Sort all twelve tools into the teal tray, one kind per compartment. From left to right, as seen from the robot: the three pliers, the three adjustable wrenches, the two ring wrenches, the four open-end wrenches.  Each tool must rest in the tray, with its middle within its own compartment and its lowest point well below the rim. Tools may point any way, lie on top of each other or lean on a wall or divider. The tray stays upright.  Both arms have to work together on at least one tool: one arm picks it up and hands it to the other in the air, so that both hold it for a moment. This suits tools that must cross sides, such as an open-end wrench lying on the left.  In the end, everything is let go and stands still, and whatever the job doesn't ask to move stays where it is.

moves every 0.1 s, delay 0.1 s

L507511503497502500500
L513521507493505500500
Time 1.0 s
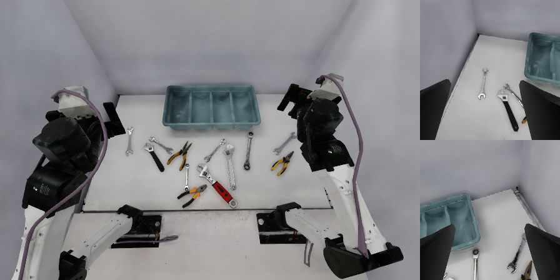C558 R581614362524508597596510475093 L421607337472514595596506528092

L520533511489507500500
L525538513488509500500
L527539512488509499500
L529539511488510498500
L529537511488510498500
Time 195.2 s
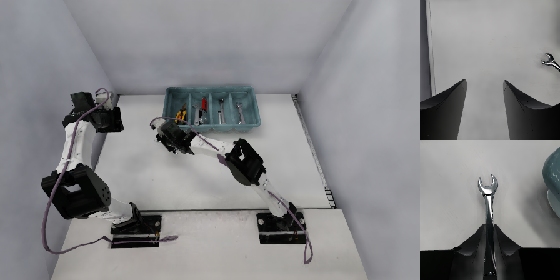C558 R448696367434559546557500582011 L401669370498576565600499504049

R550444495503513505490
R556439499504515506490
R557432505505517507490
R556440513505517507490
R553452517504516506490
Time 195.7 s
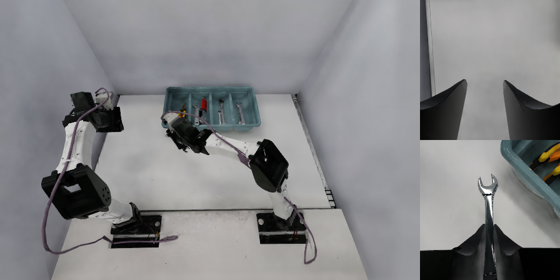C558 R467680364441558556569500573011 L401669370498576565600499504049

R549467518503514504490
R548480521502513502490
R547484524502512502490
R545482526503512503490
R544480528504512504490
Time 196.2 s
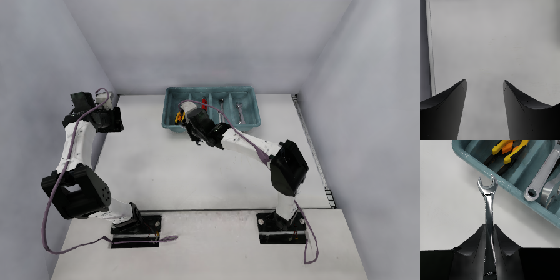C558 R484676371451559564579499562011 L401669370498576565600499504049

R543478528505511504490
R542478528505510505490
R542480528505510504490
R542481528505510504490
R540481527505509504490
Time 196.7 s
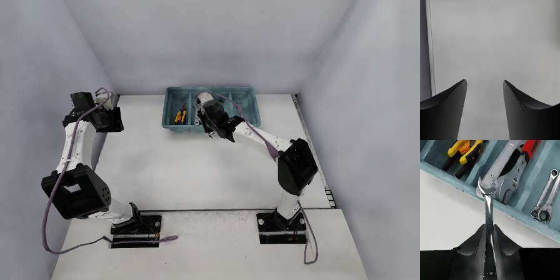C558 R498675381459559570586499551011 L401669370498576565600499504049

R539481527505509504490
R540481527505508503490
R538481527505508503490
R537482529505507503490
R535482531506507503490
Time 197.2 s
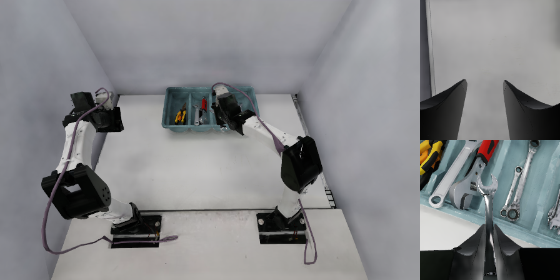C558 R516675392471559575593499537011 L401669370498576565600499504049

R533482533506507503490
R531484537506506503490
R529488540506506502490
R529495540505506501490
R528499540505506501490
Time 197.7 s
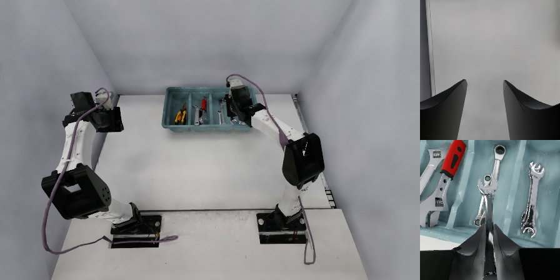C558 R530674403480558579597501525011 L401669370498576565600499504049

R528498541505505501490
R527495543506505501490
R526497544507505501490
R526501542506505501490
R524504540506505500490
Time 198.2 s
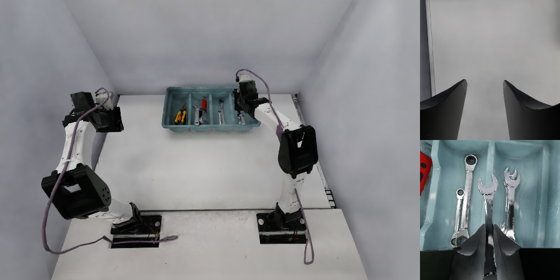C558 R540678415487559580599501516011 L401669370498576565600499504049

R518513534507503500490
R513519528508502501490
R509523523508501501490
R505530518508500501490
R504537514507499501490
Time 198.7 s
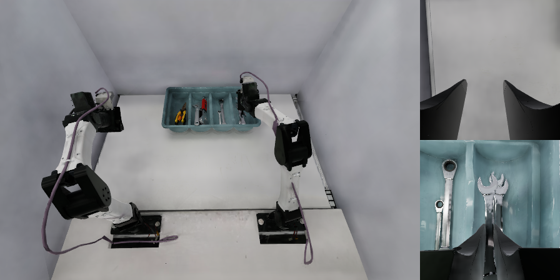C558 R546690423492559580599500510011 L401669370498576565600499504049

R503529511507499501490
R502521511507499501490
R502513513509499501490
R502510513509499501490
R502515511508499501490
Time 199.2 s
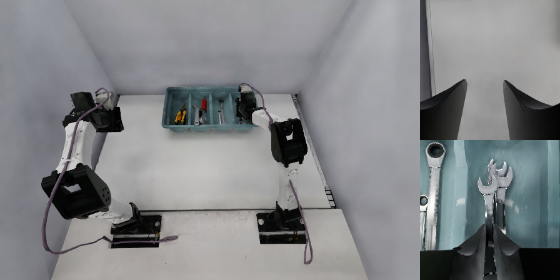C558 R546702423492559580599501510011 L401669370498576565600499504049

R503511509506499500490
R503504508506499500490
R503501506505499500517
R504501505504499500517
R504502505504499500516
